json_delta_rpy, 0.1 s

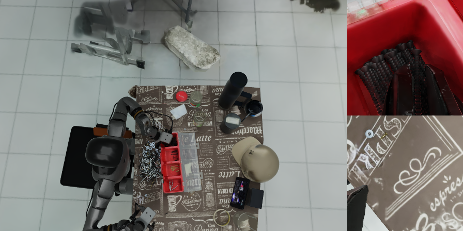R 178 -241 118, 16 30 -94, 85 -52 -2, 82. L 248 132 28, 71 -20 -67, -23 -97 5, 10. Camera 296 -77 1476, -4 25 -97, 99 12 -1

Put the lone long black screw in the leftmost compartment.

{"right": {"position": {"x": 0.4, "y": -0.4, "z": 0.3}}, "left": {"grip": 0.20}}
